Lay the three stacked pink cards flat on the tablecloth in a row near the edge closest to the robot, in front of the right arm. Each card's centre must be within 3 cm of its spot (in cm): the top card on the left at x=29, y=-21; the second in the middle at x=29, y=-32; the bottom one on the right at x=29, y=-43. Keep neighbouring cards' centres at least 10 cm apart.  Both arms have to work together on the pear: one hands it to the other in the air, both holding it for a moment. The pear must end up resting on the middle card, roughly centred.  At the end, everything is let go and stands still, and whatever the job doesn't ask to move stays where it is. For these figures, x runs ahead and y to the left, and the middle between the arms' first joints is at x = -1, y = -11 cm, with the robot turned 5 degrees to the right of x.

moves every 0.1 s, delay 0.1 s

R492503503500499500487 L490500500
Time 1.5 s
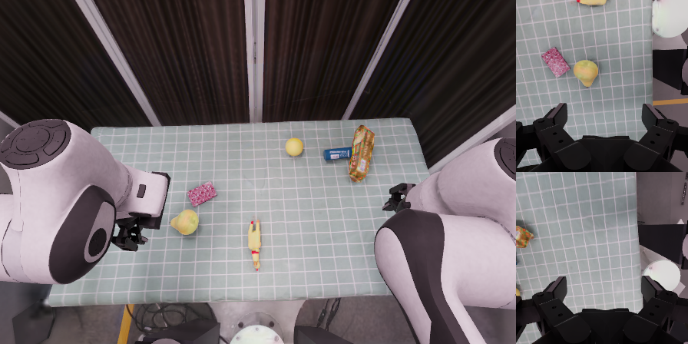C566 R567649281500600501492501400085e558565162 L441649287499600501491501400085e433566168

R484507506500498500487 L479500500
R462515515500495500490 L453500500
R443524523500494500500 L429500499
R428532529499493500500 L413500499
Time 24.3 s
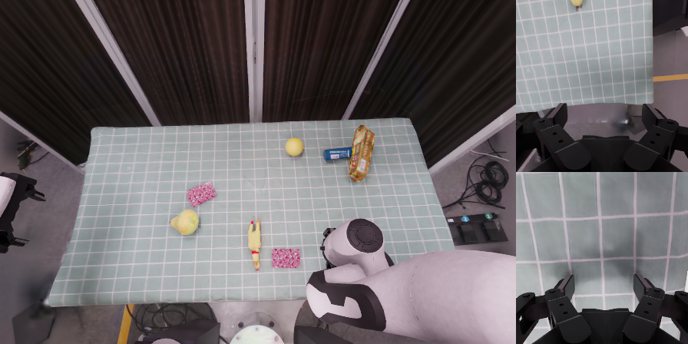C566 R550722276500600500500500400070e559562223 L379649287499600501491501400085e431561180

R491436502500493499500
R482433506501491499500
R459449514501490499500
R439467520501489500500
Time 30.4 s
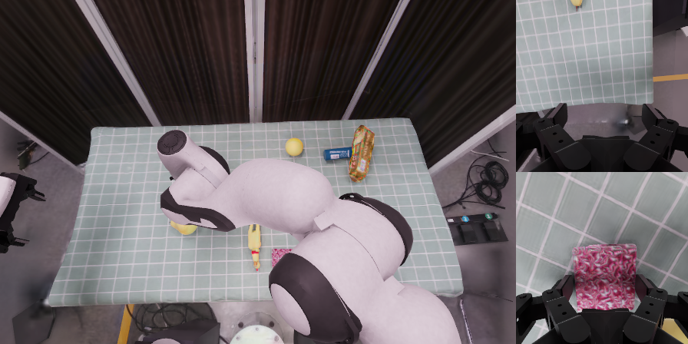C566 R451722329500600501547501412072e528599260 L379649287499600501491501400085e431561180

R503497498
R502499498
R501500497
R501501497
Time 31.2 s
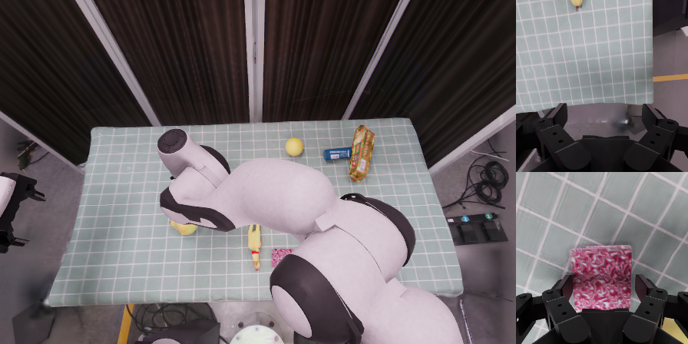C566 R452721328501600500547500412072e528599260 L379649287499600501491501400085e431561180

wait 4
R498495502
R495489504
R493493506
R491500508499499500500
R492504507
R492507505
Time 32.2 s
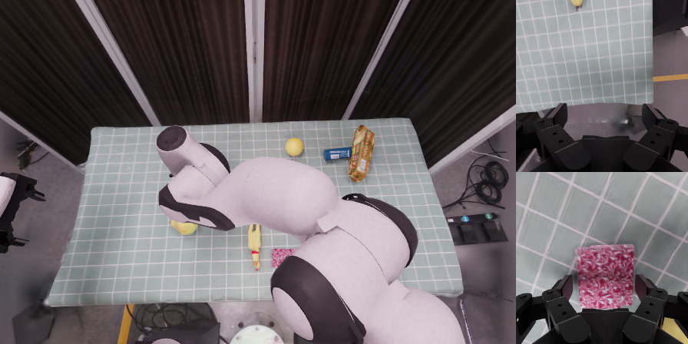C566 R451718329500600501546501411072e528598259 L379649287499600501491501400085e431561180

R492508504
R492509503
R492508503
R492508503
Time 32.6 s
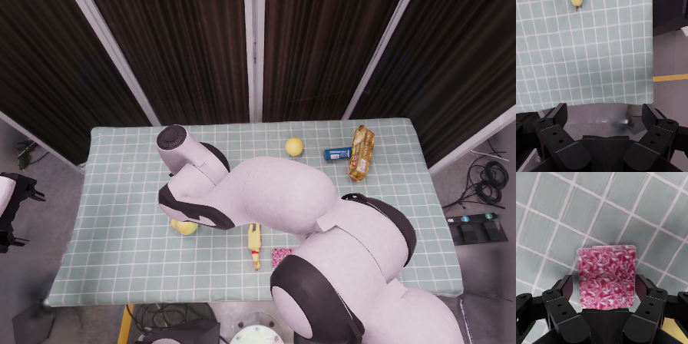C566 R451719329500600500547500412072e528598259 L379649287499600501491501400085e431561180

R492507503
R492506503
R493506504
R493506504
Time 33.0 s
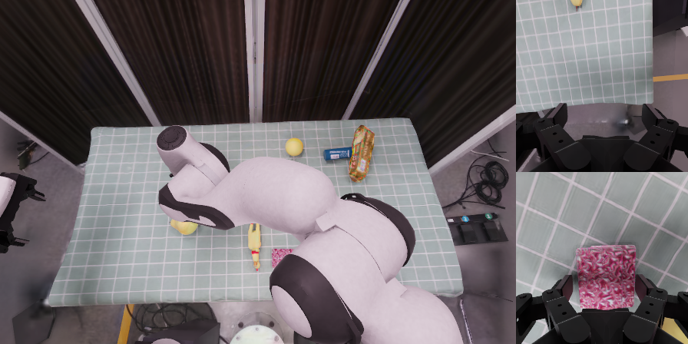C566 R451719329500600500547500412072e528599260 L379649287499600501491501400085e431561180

R493505504
R495504503
R497502502
hold
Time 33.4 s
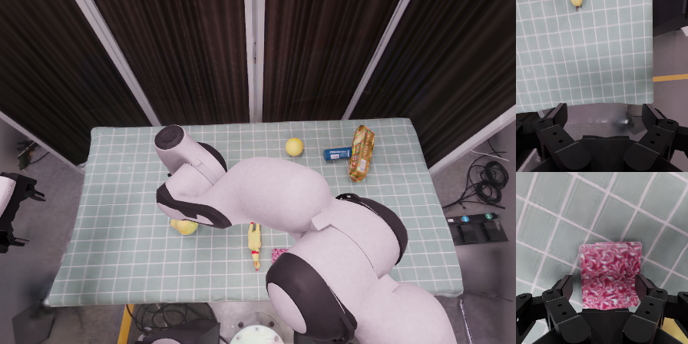C566 R449721330500600499547499412072e527601260 L379649287499600501491501400085e431561180

hold
R501498500
R501498499
R501498499
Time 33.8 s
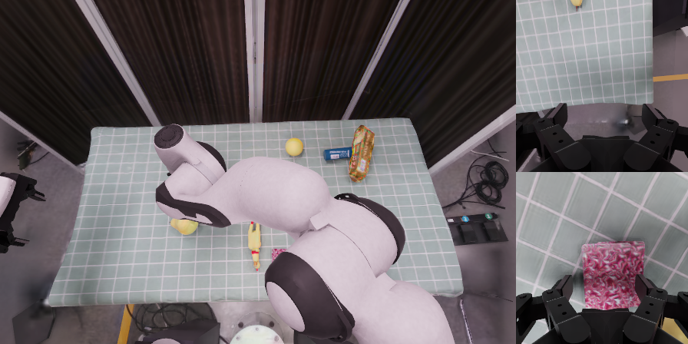C566 R449721330500600499547499412072e526602261 L379649287499600501491501400085e431561180

R501499499
R501499499
R501499499
R501499499
R501499499
R502501497
R503503495
R503503495
R503502496
R502501498
R502500499
hold
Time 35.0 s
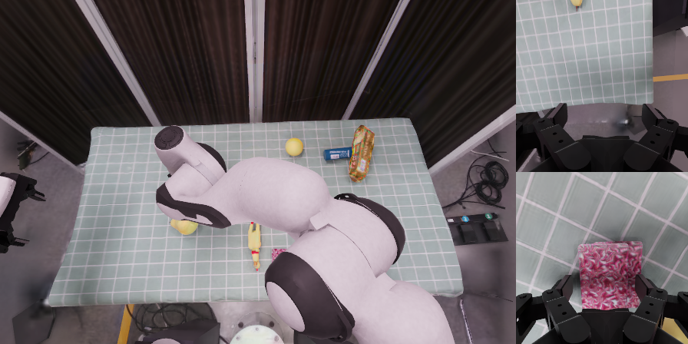C566 R449722330501600499547498412072e526602261 L379649287499600501491501400085e431561180

hold
hold
hold
hold
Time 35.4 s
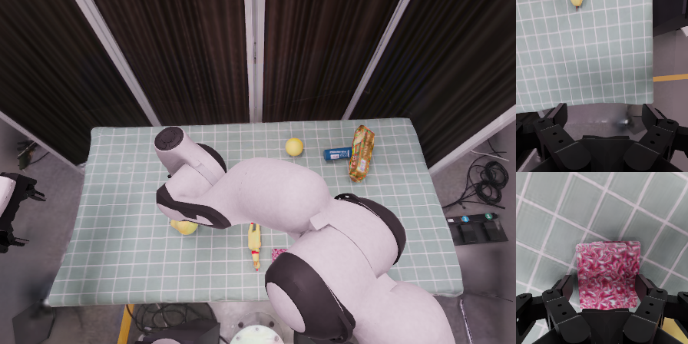C566 R449722329501600499548498412072e526601261 L379649287499600501491501400085e431561180

hold
hold
hold
hold
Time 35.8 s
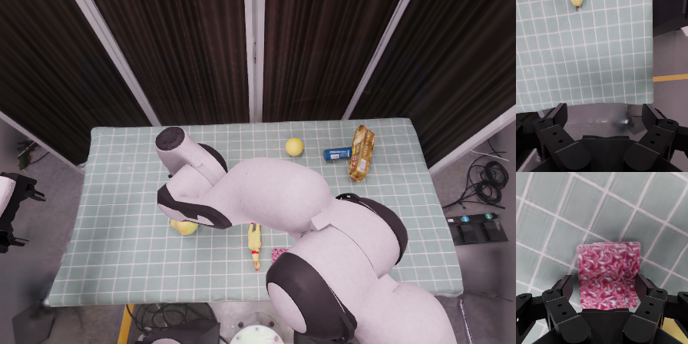C566 R450722329500600499547499412072e527601260 L379649287499600501491501400085e431561180

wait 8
R499501500
R499503501
R499502501
R499502501
R498502501
R498502501
R498502501
R498502501
R498502501
R498502501
R499502501
R499502501
R499502501
R499501501
R499501502
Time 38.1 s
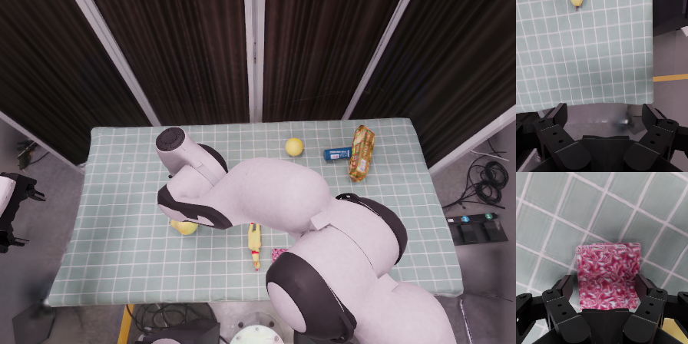C566 R450722329501600499547499412072e527601261 L379649287499600501491501400085e431561180

hold
hold
hold
hold
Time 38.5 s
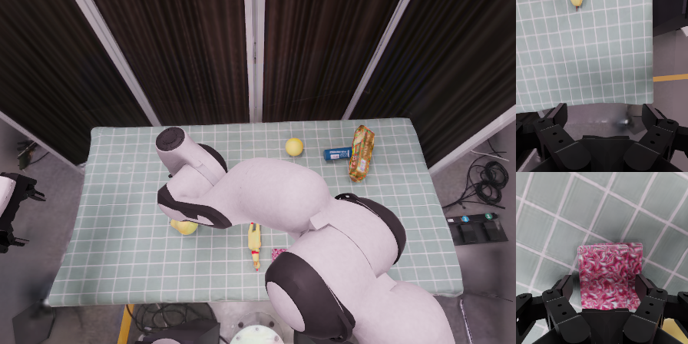C566 R450722330501600499547499412072e526602261 L379649287499600501491501400085e431561180

hold
hold
R500500499500500500480
R501500499500500500480
R501500499500500500483
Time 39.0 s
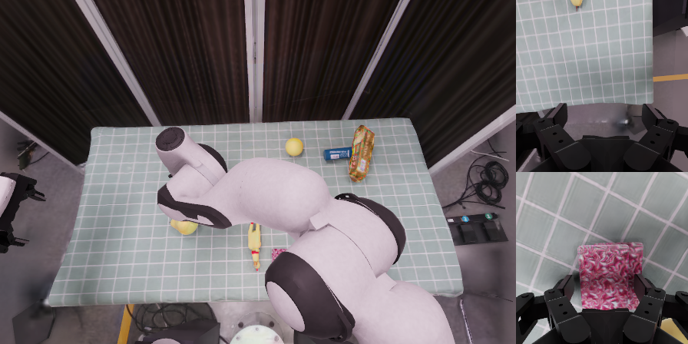C566 R450722330501600499547499412064e526602261 L379649287499600501491501400085e431561180

R501500499500500500492
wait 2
R501497499
R501495499
R501494499500500500486
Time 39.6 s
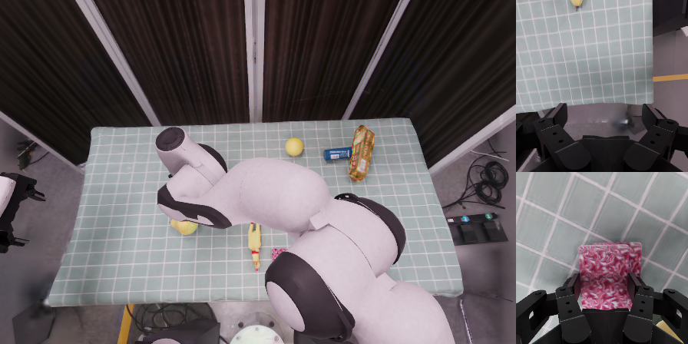C566 R450722330501600499547499412053e526602261 L379649287499600501491501400085e431561180

R501492499500500500486
R501486499500500500486
R501480499
R501476499
